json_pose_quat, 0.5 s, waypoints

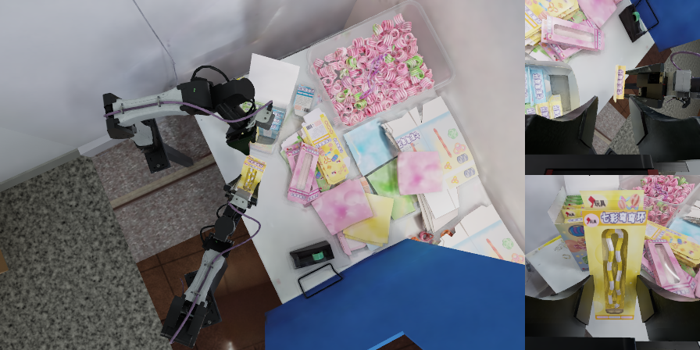R 318 46 183, 69 72 -9, 72 -69 2, 61. L 356 136 299, 37 -73 -57, -56 -67 49, 49. Camera 339 -25 1284, 2 6 -100, 94 -33 0
{"right": {"position": [0.318, 0.046, 0.183], "rotation": [0.257, -0.677, -0.295, -0.623], "gripper": 0.061}, "left": {"position": [0.356, 0.136, 0.299], "rotation": [0.353, 0.863, -0.203, 0.300], "gripper": 0.049}}

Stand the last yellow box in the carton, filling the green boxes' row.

{"right": {"position": [0.319, 0.049, 0.191], "rotation": [0.261, -0.668, -0.293, -0.632], "gripper": 0.050}}
